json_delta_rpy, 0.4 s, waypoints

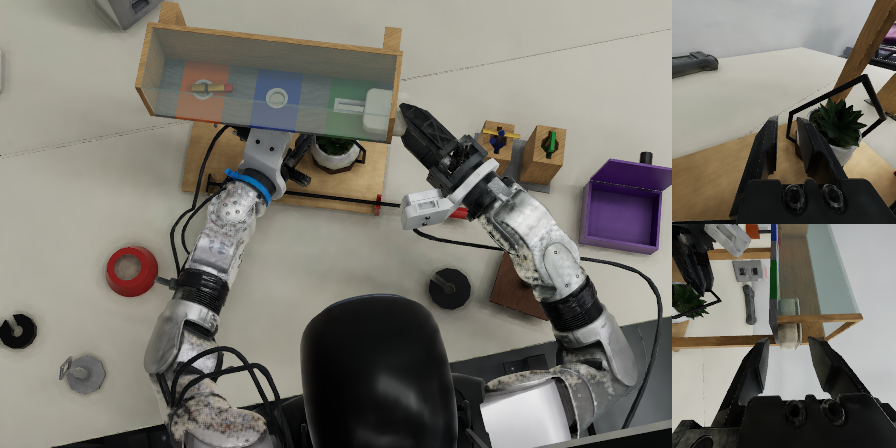R 344 -94 212, 83 56 0, 1 -1 100, 40. L 422 17 57, 75 -61 -26, -63 -77 1, 18. Camera -5 42 1085, 27 -4 -96, -16 -99 0

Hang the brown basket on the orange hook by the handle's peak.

{"right": {"position": {"x": -0.2, "y": 0.3, "z": 0.2}, "rotation": {"roll": 0.0, "pitch": 0.0, "yaw": -0.3}, "grip": 0.00}, "left": {"position": {"x": 0.5, "y": -2.0, "z": 1.2}, "rotation": {"roll": 0.0, "pitch": -0.1, "yaw": -0.5}, "grip": 0.00}}
